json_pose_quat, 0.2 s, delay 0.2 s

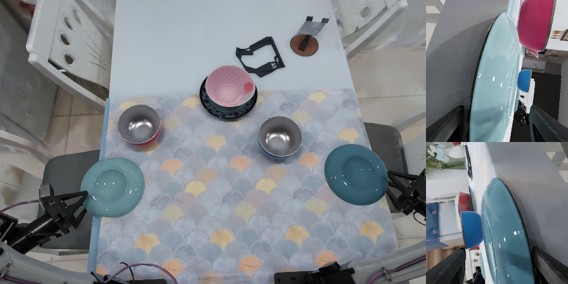R 253 -478 22, 75 61 -27, -22 -15 -96, 52. L 241 357 15, 62 -74 -26, 20 -17 96, 53. Camera 69 9 835, 37 -1 -93, -5 -100 -1
{"right": {"position": [0.253, -0.478, 0.022], "rotation": [0.549, -0.715, 0.349, -0.255], "gripper": 0.052}, "left": {"position": [0.241, 0.357, 0.015], "rotation": [0.575, 0.739, 0.290, 0.197], "gripper": 0.053}}

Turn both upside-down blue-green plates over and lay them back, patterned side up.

{"right": {"position": [0.260, -0.475, 0.033], "rotation": [0.545, -0.720, 0.346, -0.257], "gripper": 0.039}, "left": {"position": [0.249, 0.358, 0.031], "rotation": [0.563, 0.746, 0.287, 0.210], "gripper": 0.039}}
